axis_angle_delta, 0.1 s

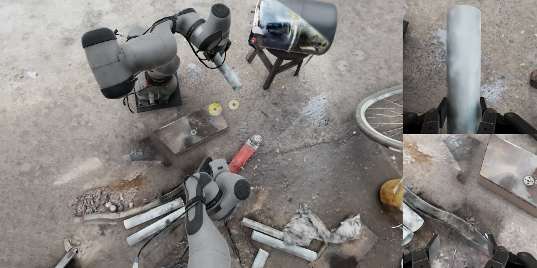R 116 -24 197, -32 27 -91, 65 76 0, 70. L 281 523 214, 1 1 -100, 93 36 1, 47. Camera 88 -129 1465, 4 23 -97, 98 -18 0

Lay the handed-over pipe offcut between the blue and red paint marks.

right position: -4.3 -3.5 -2.0; rotation: 0.00 0.00 1.00 11.5; gripper: 7.1
left position: -0.4 6.3 -1.1; rotation: -0.03 0.06 1.00 9.1; gripper: 0.7
